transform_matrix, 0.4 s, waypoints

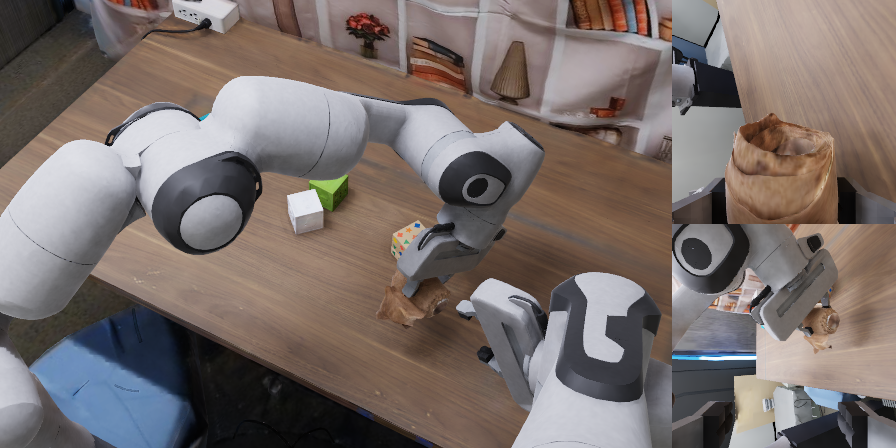R 339 -251 276, 26 84 -48, -6 -48 -87, 71. L 474 -137 116, -56 24 -80, 73 -31 -61, 59. Camera -160 -302 1110, 54 27 -79, 46 -89 0
right matrix: 0.963 -0.063 0.262 0.339 -0.259 -0.482 0.837 -0.251 0.073 -0.874 -0.480 0.276; gripper: 0.071
left matrix: 0.391 0.734 -0.555 0.474 0.920 -0.306 0.242 -0.137 0.008 -0.606 -0.796 0.116; gripper: 0.059

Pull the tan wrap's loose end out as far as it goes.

right matrix: 0.953 -0.037 0.302 0.357 -0.298 -0.310 0.903 -0.197 0.061 -0.950 -0.306 0.256; gripper: 0.066
left matrix: -0.028 0.742 -0.670 0.473 1.000 0.022 -0.017 -0.096 0.002 -0.670 -0.743 0.152; gripper: 0.052
